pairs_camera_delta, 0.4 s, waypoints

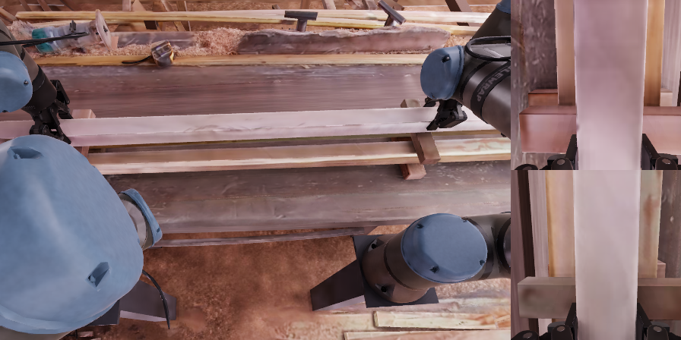R 422 -126 765, -2 46 89, 6 88 -46, 47. L -430 -89 719, -3 46 89, -7 -89 46, 51. Camera 757, 3 -46 -89

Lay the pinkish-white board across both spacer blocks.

R: position x=-1 y=+1 z=+3 rotation rx=+0.1 ry=-0.2 rz=+0.1 grip=-40 | L: position x=+1 y=+1 z=+2 rotation rx=+0.1 ry=+0.2 rz=+0.0 grip=-40
